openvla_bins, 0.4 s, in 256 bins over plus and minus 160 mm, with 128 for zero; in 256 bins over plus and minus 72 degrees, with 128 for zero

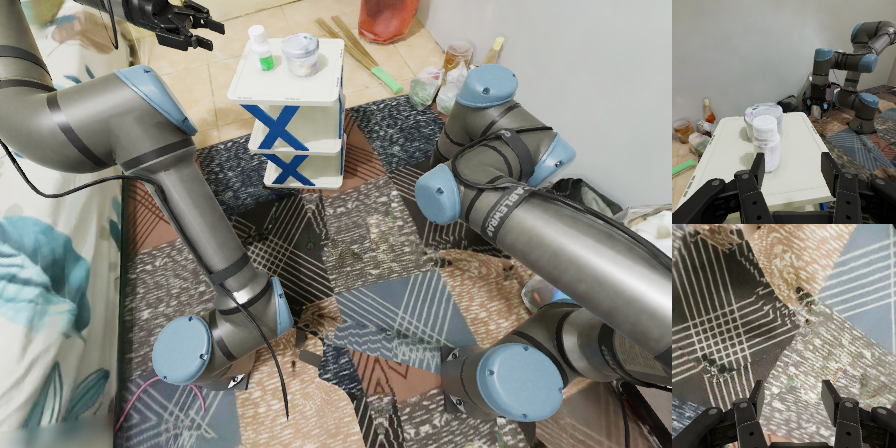R 238 -66 702, 4 47 88, -67 67 -33, 60. L -269 -416 640, 94 32 11, -24 86 -45, 61. Camera 790, -4 -47 -88

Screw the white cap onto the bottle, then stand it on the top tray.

done
